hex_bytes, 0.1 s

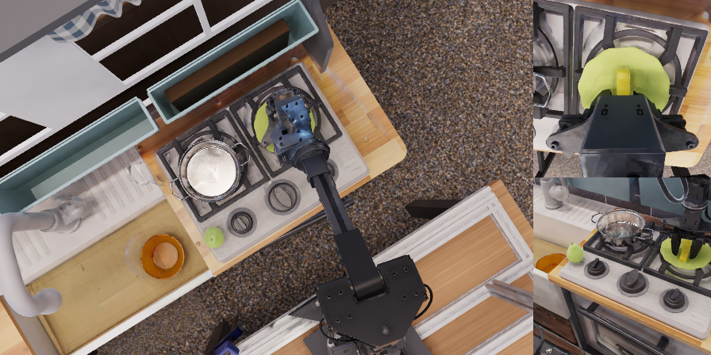R 29 834 113, 0 100 0, 76 0 66, 24. Camera 874, 0 100 4, 100 0 0

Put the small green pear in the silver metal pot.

8128017C57F38107FF845
